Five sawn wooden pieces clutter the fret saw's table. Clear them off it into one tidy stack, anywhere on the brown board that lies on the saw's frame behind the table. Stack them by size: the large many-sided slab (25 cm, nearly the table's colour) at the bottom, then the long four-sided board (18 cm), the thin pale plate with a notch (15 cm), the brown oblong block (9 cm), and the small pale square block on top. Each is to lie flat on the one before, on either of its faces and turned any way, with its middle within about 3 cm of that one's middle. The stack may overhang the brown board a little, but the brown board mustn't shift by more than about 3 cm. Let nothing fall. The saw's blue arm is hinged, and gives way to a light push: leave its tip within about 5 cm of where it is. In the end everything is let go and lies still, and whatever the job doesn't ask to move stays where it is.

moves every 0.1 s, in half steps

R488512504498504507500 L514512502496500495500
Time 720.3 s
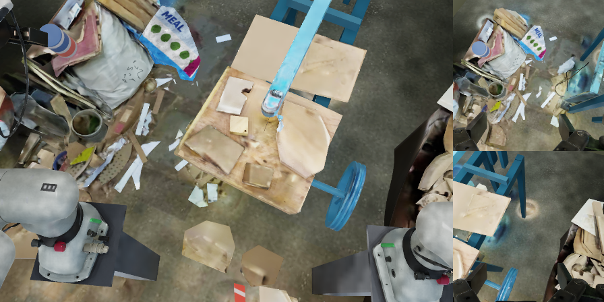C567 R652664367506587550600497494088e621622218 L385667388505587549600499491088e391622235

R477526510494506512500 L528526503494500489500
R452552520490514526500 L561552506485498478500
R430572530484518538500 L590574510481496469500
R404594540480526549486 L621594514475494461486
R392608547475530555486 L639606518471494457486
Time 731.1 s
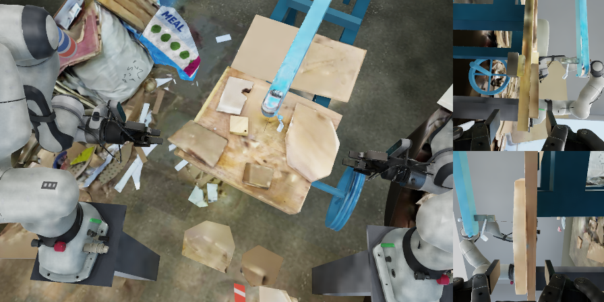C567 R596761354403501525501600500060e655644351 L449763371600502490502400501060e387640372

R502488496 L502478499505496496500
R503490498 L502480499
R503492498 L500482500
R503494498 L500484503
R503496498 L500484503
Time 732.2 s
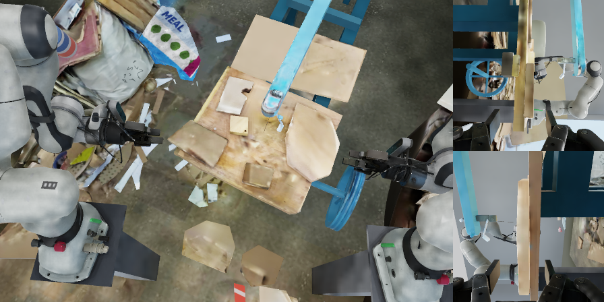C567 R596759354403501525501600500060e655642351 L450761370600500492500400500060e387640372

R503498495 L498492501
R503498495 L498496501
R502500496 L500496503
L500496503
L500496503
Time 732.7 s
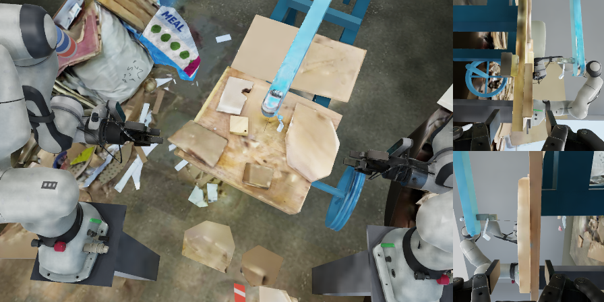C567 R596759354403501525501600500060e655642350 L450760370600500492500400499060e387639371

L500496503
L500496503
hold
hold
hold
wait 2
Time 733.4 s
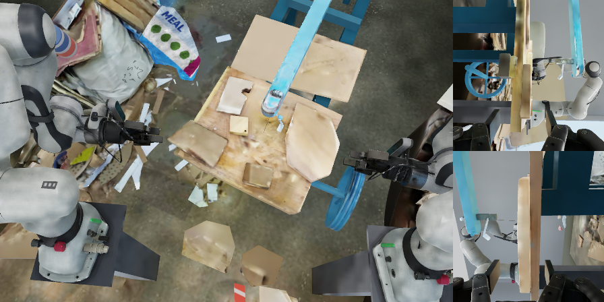C567 R596759353403500524500600500060e655642350 L450760371600500492500400499060e386638371

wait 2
R489500506500502500500
R476500511500504500500
R464502519500508500500
R454502526500510497500
R449504533500512497500
R449506533500512497500
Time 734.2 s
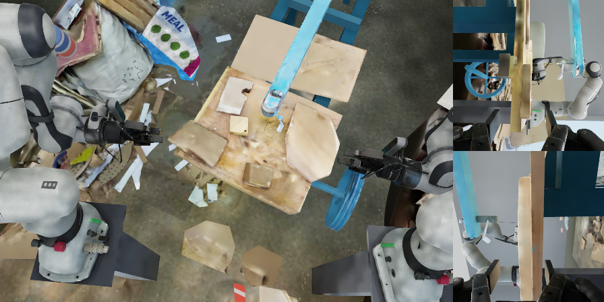C567 R591758355404499526499600499060e654642351 L450760371600500492500400499060e386638371

R455506530502512496500
R463508527501512494500
R476508521501510494460
R485508517501508494460
R491508517503508495460
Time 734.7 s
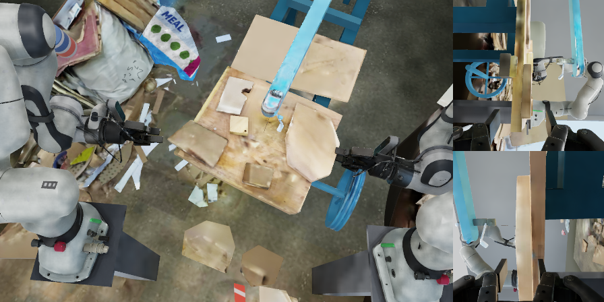C567 R586758357404499528499600499042e652642351 L450760371600500492500400499060e386638371

R494508518503508495460
R494508518503508495473
R491506517502508496481
R491506517502508496481
R492506516502508496481
R491506517502508496490
R491506517502508496490
R492506516502508496490
R491506517502508496490
R491506517502508496490
R492506516502508496490
R491486517502508496490
R491466517502508496490
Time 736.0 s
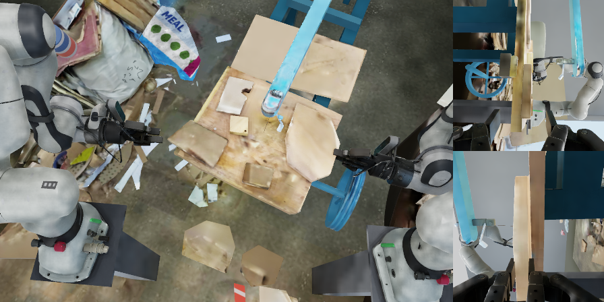C567 R586758357404500528499600499019e652641351 L450760371600500492500400499060e386638371

R492450519502508496490
R492434519503508498490
R492432519503508500490
R492436519503508500490
R492452519503508500490
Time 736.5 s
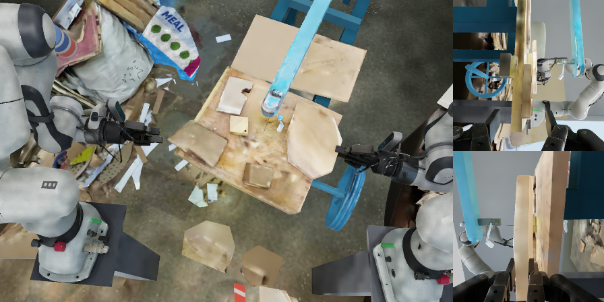C567 R586751357404502528502600499019e651633347 L450760371600500492500400499060e386638371

R494466518502508503490
R494474518502508503490
R494480518502508503490
R494482518502508503490
R495482519502508503490
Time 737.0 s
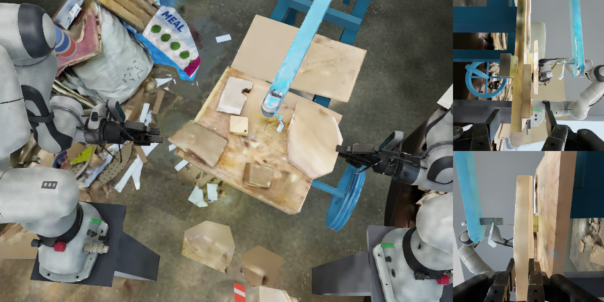C567 R586750356404503528503600499019e650630346 L450760371600500492500400499060e386638371

R493482521502508503490
R495482522502508503490
R495482522502508503490
R495480522502508503490
R495480522504508505490
R495480522504508505490
R495480522504508505490
R506480543504508505490 L513502497
R519480566505508506490 L525502496
R541480603506506508490 L538500493
R561480635506506508490 L544500488
R577482656506504508490 L546502484
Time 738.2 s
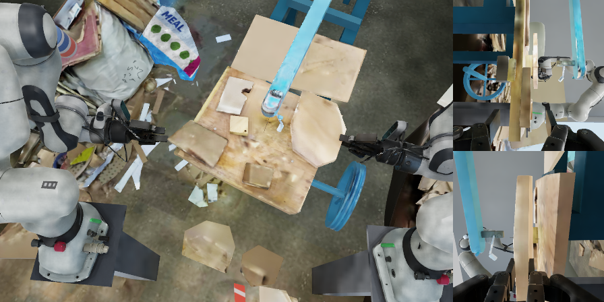C567 R591750368404503529503600499019e651630345 L455760372600500493499400499060e387639371

R584484661505504506490 L546502481
R583488656503502508490 L539502482
R578494650505500509490 L534502481
R573500647503498510490 L520502484500502500460
R570510643503496510490 L512502486501502502460
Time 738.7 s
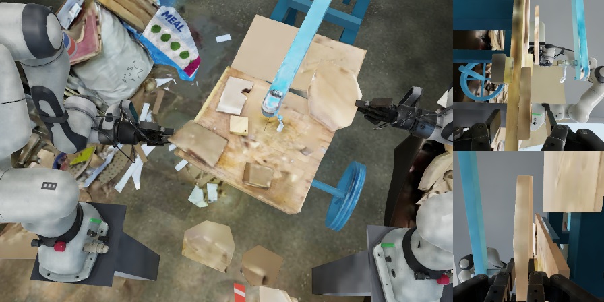C567 R605748395405505532505600499019e653631345 L461760370600499492499400500059e390639371

R569516642504496512490 L506502488501502502460
R567520643504494512490 L503502488501502502460
R565522637504494512490 L504480489501500502473
R561522632504494512490 L504460489501500502481
R551528613502492512490 L503442488501502502484
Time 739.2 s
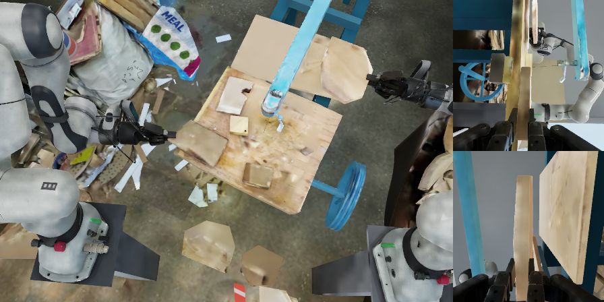C567 R619750421406507532507600498019e657641349 L461759370600499493499400500016e390638371

R542532595502492512490 L504424489501502502485
R524544560503490510490 L503422490501502502485
R510554533503492510490 L503428488
R501550514504492512490 L502446486
R497542505504494512490 L503464485
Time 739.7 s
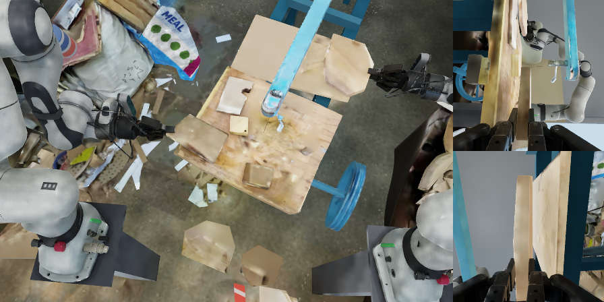C567 R625759432405509530508600496019e660654353 L461750371600500493500400499016e390629366

R497524505504496512490 L503476485
R498508507506496513490 L503482488
R498496507507496512490 L504484489
R498492507507496512490 L504484489
R497492505506496511490 L503484490
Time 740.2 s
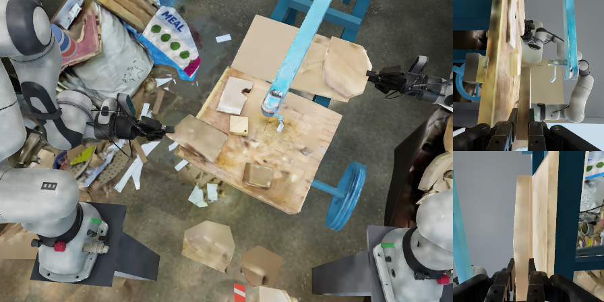C567 R625762432405509530508600496019e660657354 L461750370600500493500400499016e390628365

R495494504504496512490 L503484490
R497494502504496512490 L504484489
R496494501504496512490 L504484489
R497494502504496512490 L503484490
R495494504504496512490 L503484490
R495494504504496512490 L503484490
R495494504506496513490 L503484490
R496494501506498513490 L503484490
R497498502506498511490 L504484492
R500500503505498509490 L504484492
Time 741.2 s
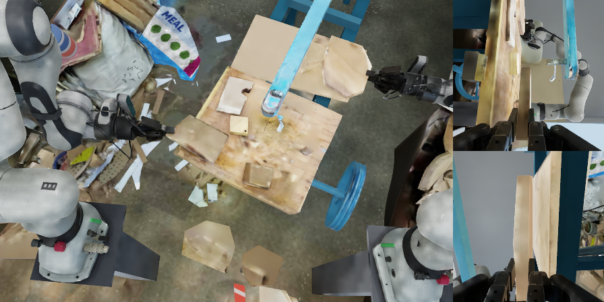C567 R624761432405506529506600496019e661658354 L461749369600500492500400500016e390627365

R500498503503498508490 L503486495
R498496504505498506490 L500490497
R498496504505498506490 L502494499
R497496502503498508490 L500496500
R497498502503498508490 L500496500
R497498502503498508490 L500496500
R497498502503498508490 L500496500
R497498502503498508490 L500496500
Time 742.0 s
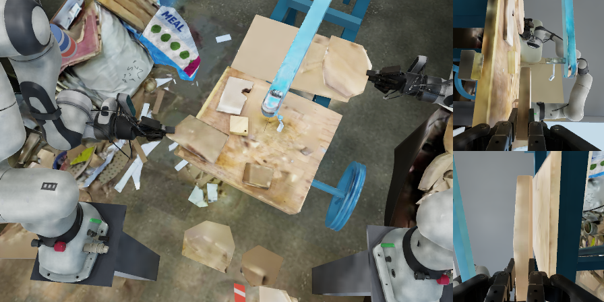C567 R624761432405506529506600497019e661659354 L462748369600501492500400499016e391626364

R497498502503498508490 L500496500
R500498503504498505490 L500496500
L500496500
L497496500
hold
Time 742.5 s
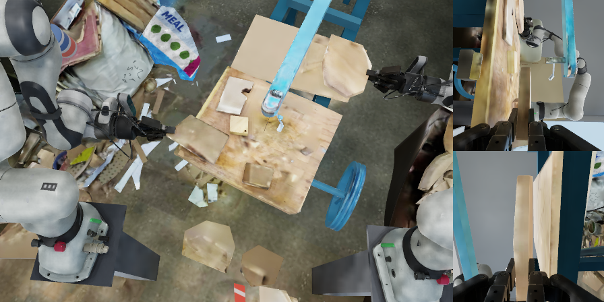C567 R624761433404504528503600498019e662661353 L462748369600500492500400499016e391626364

hold
hold
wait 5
R499512498 L515498519
R499522498 L527496537
R499532498 L551494571499500498490
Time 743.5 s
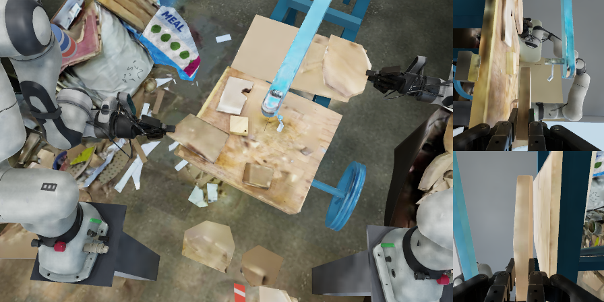C567 R624762433404503528503600498019e662662354 L463747371600500492500400500016e392626364

R498538501 L571494602
R500538503 L586496618
R500536503 L592500623
R501526504 L594506625
R501520504 L594512625
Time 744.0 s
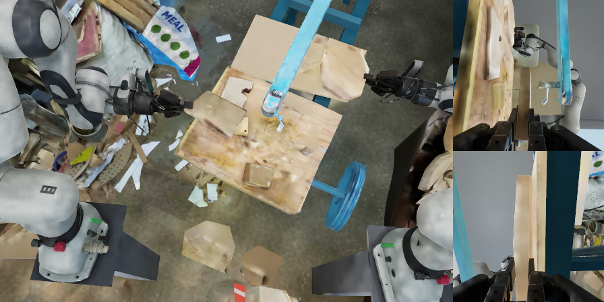C567 R624766432404502528501600498019e663666354 L477742390600499491499400500016e397626363

R501518504500502497540 L594516625
R501516504500502497540 L595522624
R525514496500502497540 L598524621
R547516488499502496531 L604524619
R571510480499500496519 L614522611499498498490
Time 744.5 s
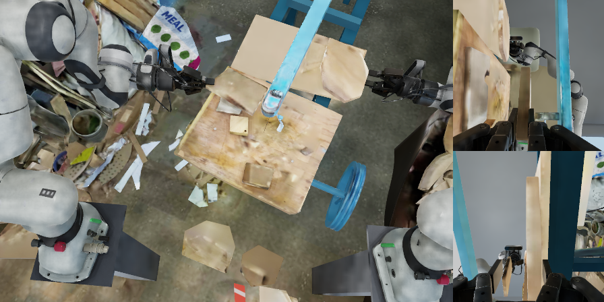C567 R626764432404500528500600500057e664666353 L494738408599501490500400499016e404629365

R587508475498500494506 L620518604499502498490
R558484467495498491500 L629514592499504498490
R521460463493496488500 L634510583499506498490
R457432455492492486500 L633512571498508497490
R408408445493488485500 L629514563499508496490
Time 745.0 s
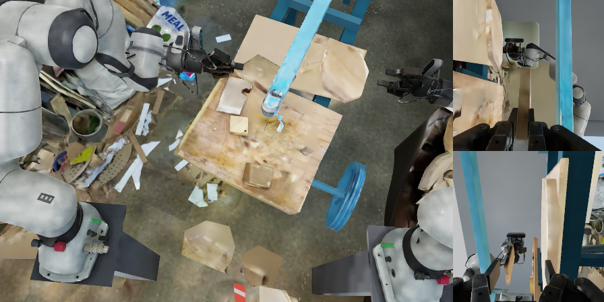C567 R636757428404498527498600502060e669663350 L514734418599501483501400499016e412635367

R366408437493486485500 L616522556500508497490
R341418432494486487500 L602528552499508498490
R337442433496488488500 L580534546500506500490
R343464433496492488500 L564536542500506500490
R363484443498496488500 L544540536
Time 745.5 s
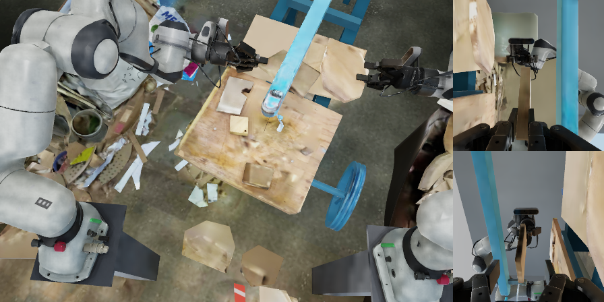C567 R606737419401496513496600501060e657641349 L534731422597500476500400499016e421643368

R380496455498500488500 L530540535
R403506475498506488500 L516540533
R417512492498510488500 L508538529
R432520501498512488500 L504536528
R438524506497512487500 L501536527
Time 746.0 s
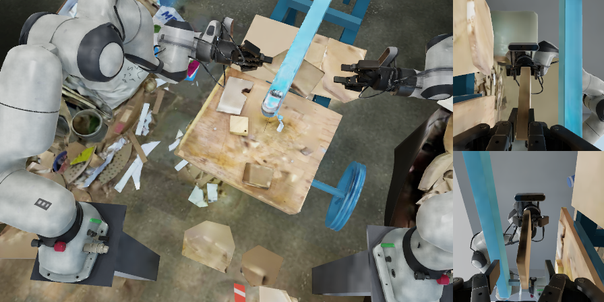C567 R589733415401495509495600501060e650635349 L537732423597500475500400499016e422646369

R454526506497512487500 L501534524
R464526506499512486500 L501534524
R481526505499512486500 L501536524
R492526503499512486500 L501536524
R497526502497512487500 L501536524
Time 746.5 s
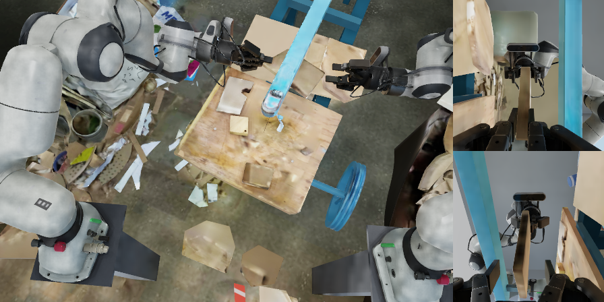C567 R582734415401495509495600501060e648635349 L537732423597500475500400499016e422646369

R500526503497512487500 L501536524
R500526503497512487500 L501536524
R500526503497512487500 L501530524
R500526503497512487500 L499520521
R498526501497512487500 L496512518
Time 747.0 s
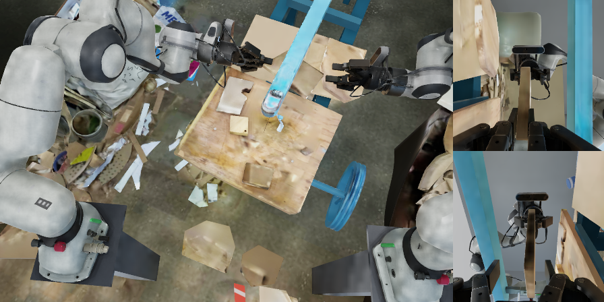C567 R582734416401496511496600501060e648635349 L538736425597501476501400499016e422650370

R499522498498508488500 L496504511
R499516496500504490500 L498498504
R500512500501504492500 L500494500
R501514502499504493500 L500492497
R502514499499504493500 L499494496
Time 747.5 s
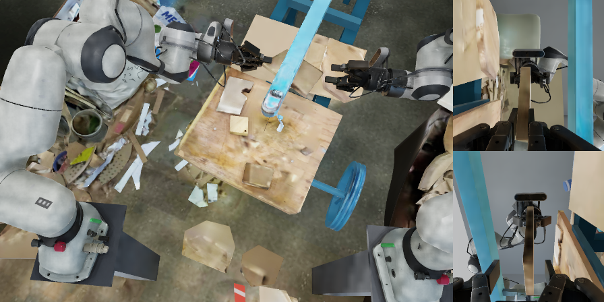C567 R582735416401498513498600501060e647634348 L537737426597500476500400499016e422652371

R502514499499504493500 L498496497
R502514499499504493500 L498496497
R501514502499504493500 L498496497
R501514502499504493500 L498496497
R501514502499502493500 L498496497
R501514502499502493500 L498496497
R501514502499502493500 L498496497
R487516503499502493500 L498496497
R472520507499502493500 L498498497
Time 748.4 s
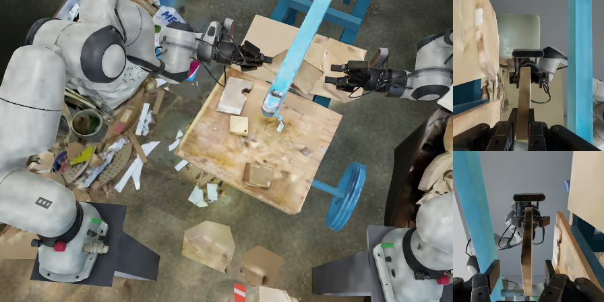C567 R581735416401499513499600500060e647633348 L538736426597500476500400499016e422652371

R459518509499502496500 L498498497
R452518510 L498498497
R456518509 L498498497
R463518509 L498498497
R479518509500502497460 L498498497
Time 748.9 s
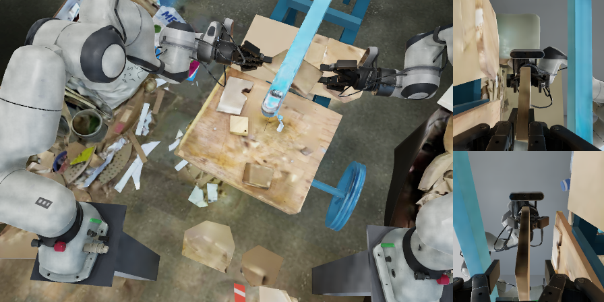C567 R574736417401500513500600500060e643633349 L537736426597500476500400499016e422652371

R491518507500504497460 L498498497
R498516507500504497460 L498498497
R501514507499504498460 L498498497
R499514506499502498473 L498498497
R499514506499502498482 L498498497
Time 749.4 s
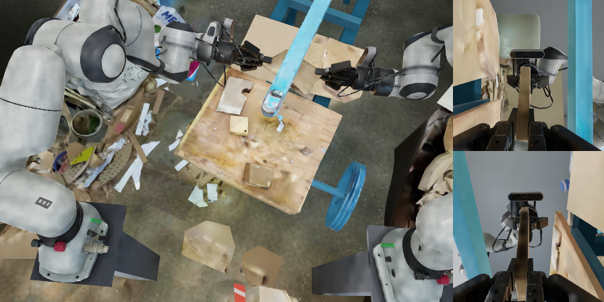C567 R572737417401500513500600500016e643633349 L537736426597500476500400499016e422652371

R499514506499502498484 L499496496
R499514506499502498484 L499498496
R499514506499502498484 L499498496
R499514506 L499498496
R501514504 L499496496
R501512504 L499496496
R501512504 L500496497
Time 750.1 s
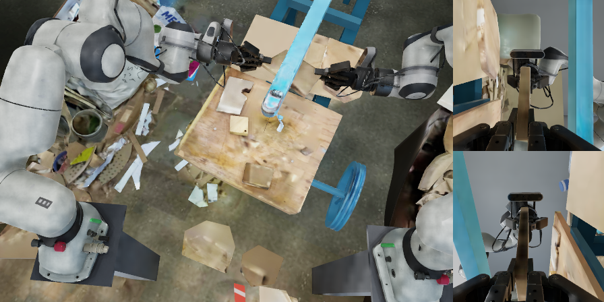C567 R572737417401501513501600500016e643634349 L537737426597500476500400500016e421651371

R502510506 L500494497
R502510506 L502494496
R504510505 L502494496
R504510505 L502494496
R504510505 L502494496
R504510505 L502494496
R504510505 L502494496
R504508505 L502494499
R502508506 L502494499
R504508505 L502494499
R504506505 L502494499
R504506505 L502494499
R504506505 L502494499
R504506505 L502496499
R504506505 L502496499
R502506503 L502496499
R502506503
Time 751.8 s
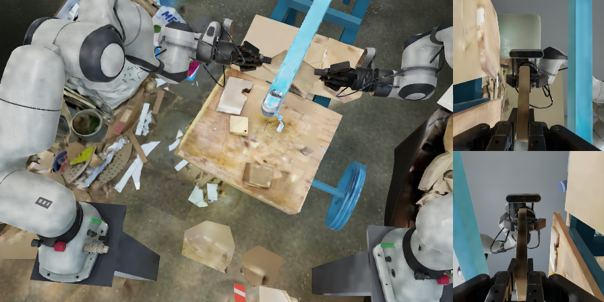C567 R572738417401501514501600499016e643634350 L537736426597501476501400499016e421651371

R502504503
R502504503
R502504503
R502504503
R502504503
R502502503
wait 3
L502498499500502500534
L502498499500502500534
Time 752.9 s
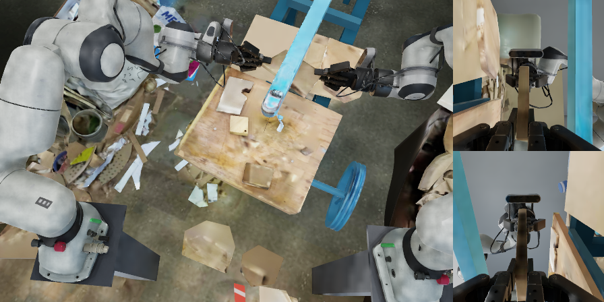C567 R572738418401501514501600500016e643634350 L537736426597500476500400499021e421651371

L502498499500502500534
L501504502500500500524
R500496500 L500512503500500503511
R499492498 L497518502
R499492498 L497518502
R499492498 L497518502
R499492498 L497518502
R500492497 L497518502
R499492496 L497518502
R499492496 L498518504
R499492496 L498518504
R499492496 L498518504
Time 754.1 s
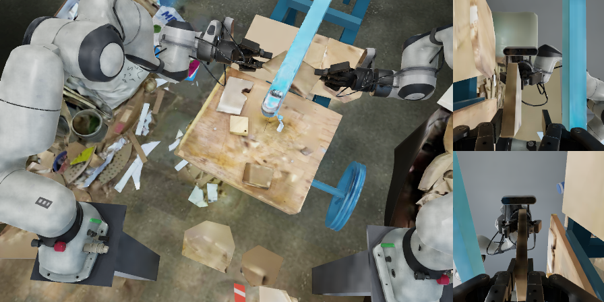C567 R573739418401502515502600500016e643635350 L537734425597499475499400499050e421650371

R498492494 L470516511
R498492494 L445516518
R518490501501502502490 L403512526500496503500
R541488506501504504490 L370502529499494506500
R578490515501508504490 L339488523501488507500
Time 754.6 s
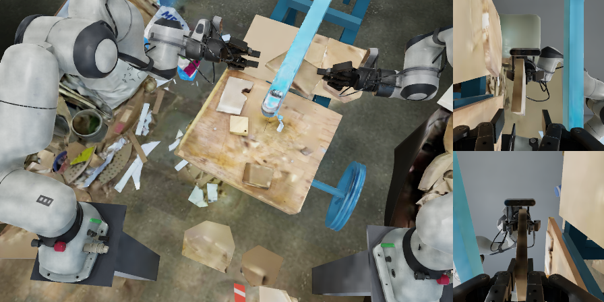C567 R577741420402503517503600500016e645635350 L525736429597501476501400500050e416648371

R606492521502512506490 L321474512502484512500
R623496523502512506490 L315462496503480513511
R627498519502512509490 L314454481504480515511
R622504516502510509490 L323452469504478515528
R617510512502508509490 L330454466504478515517
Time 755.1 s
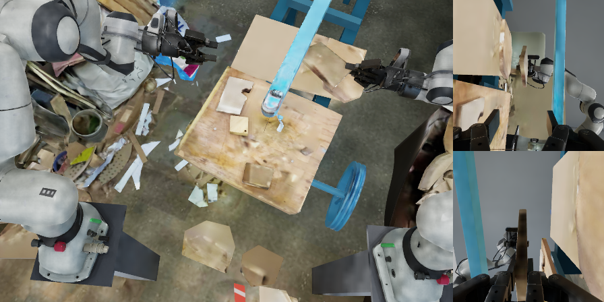C567 R602743428405504532504600500016e654638349 L492731432599508488508400501068e402632367

R611514509501506507490 L347458465506478513526
R610518507501504507490 L360462468506480513514
R605518506501502507490 L381466472506482511510
R599518506501502507490 L397470477505484509500
R578522502499500508490 L418474481506486508500
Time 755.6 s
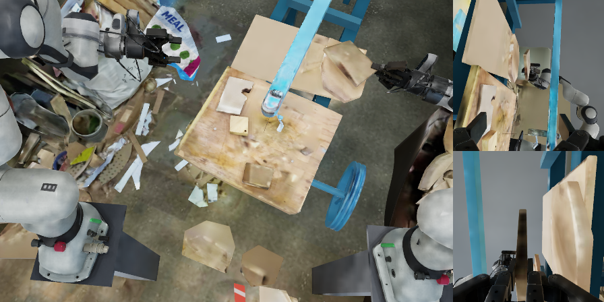C567 R624749432409504541505600500016e663644348 L469725428599514500514401502088e394618357

R560528498499496508490 L432478485505488506500
R527534492499492508490 L450484488507492505500
R501538489499490508490 L463488491507494505500
R487530487501488507490 L476492496505496503500
R480520485501486507490 L484496500505498503500
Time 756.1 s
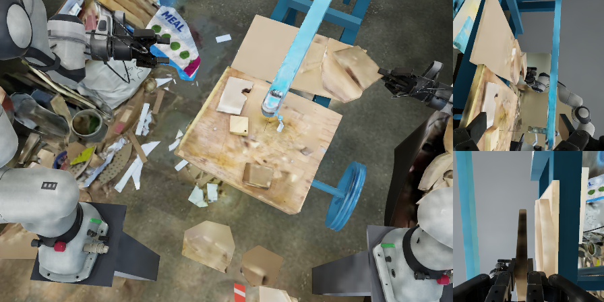C567 R634759433411504545503600498016e668654349 L460723425599516505516401503088e391613352

R482502486502486506490 L488496502505498503500
R482490486502488506490 L490498503505498503500
R482482486502488506490 L490498503505498503500
R480478485502488506490 L490498503505498503500
R480478485502488506490 L488498504505498503500
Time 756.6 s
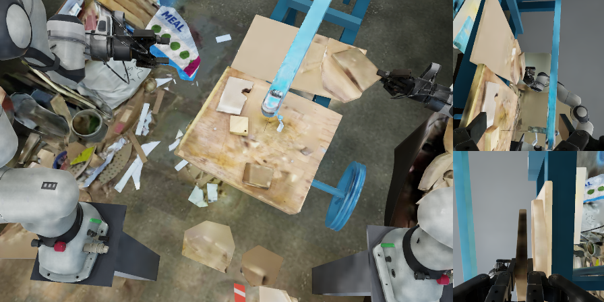C567 R634762434411503545503600499016e668657350 L460723425599516505516401502088e391612351

R481478482502488506490 L491498505
R481480482502488506490 L492498503
R481480482502488506490 L494500502
R481480482502488506490 L495502504
R481480482502488506490 L495502504
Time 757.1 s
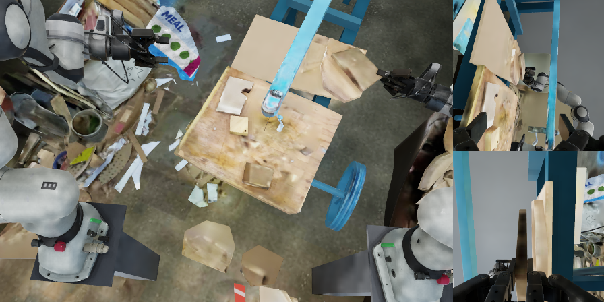C567 R634761434411503545503600499016e668657350 L460722425599516505516401502088e391612351

R481480482502488506490 L495504504
R484484487501490504490 L495504504
R489490493500494503490 L495504504
R495496497 L495504504
R496498498 L495502504
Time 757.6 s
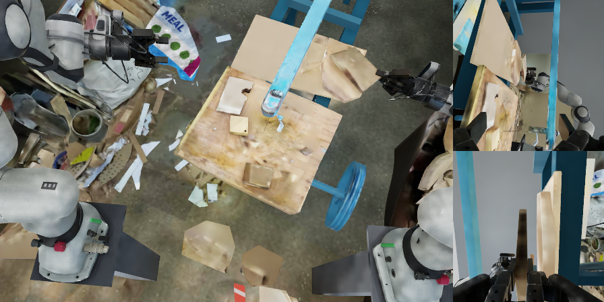C567 R632759432409501541501600500016e668657350 L459722425598517505517401501088e391612351

R498498497 L497502502
R498498497
hold
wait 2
R496512498
R496524498
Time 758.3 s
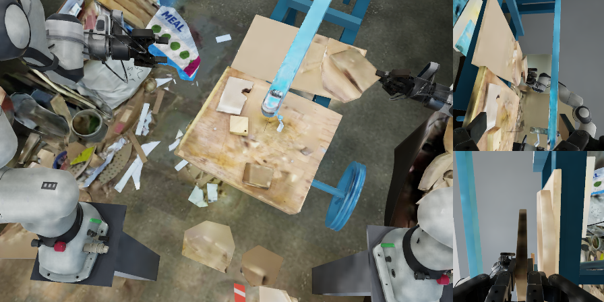C567 R632759432409501540500600500016e668657350 L459722426598517506517402501088e391612351

R496534498
R498540497
R500532500
R501520502
R502510503503500498516
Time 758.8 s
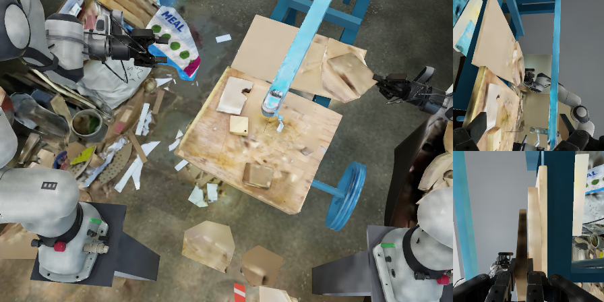C567 R631764431408500540500600498016e668661350 L459722426598517506517402501088e391612350

R501502504503500498516
R501500502503500498516
R501502502503500498508
R500506500
R499508498
